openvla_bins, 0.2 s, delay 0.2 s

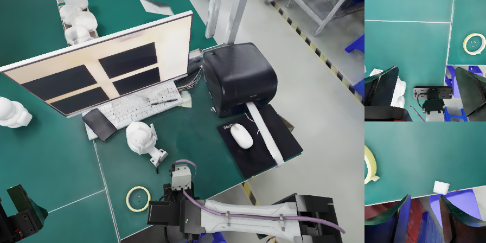R -17 282 686, -16 3 99, 98 -7 17, 43. L -364 226 447, -18 -4 98, 92 -36 16, 87. Camera 806, 1 -39 -92

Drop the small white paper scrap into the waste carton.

128 128 127 128 127 128 127 128 128 128 128 128 128 255
